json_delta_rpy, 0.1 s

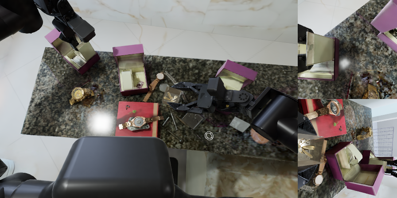R 342 -114 73, 18 84 -50, 98 -21 0, 59. L 513 258 96, 0 0 -100, -80 60 1, 18. Camera 113 -52 761, 29 4 -96, 9 -100 -1

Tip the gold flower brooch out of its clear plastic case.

{"right": {"position": {"x": -0.1, "y": 0.2, "z": 0.4}, "grip": 0.51}, "left": {"grip": 0.17}}
